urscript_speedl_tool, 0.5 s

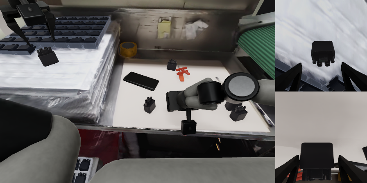R 152 414 344, -5 84 53, -100 -1 -7, 59. L -295 182 403, -3 100 0, -77 -3 -64, 62. Base. Camera 444, 0 71 70, 100 0 0

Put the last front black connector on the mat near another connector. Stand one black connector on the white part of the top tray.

speedl(in_tool([-0.008, -0.006, -0.114, -0.05, 0.35, -0.11]), a=5) # right
rq_move(76) # right
speedl(in_tool([-0.001, 0.003, 0.002, -0.01, 0.00, -0.01]), a=5) # left
rq_move(79) # left
set_base([0.000, 0.000, 0.000])
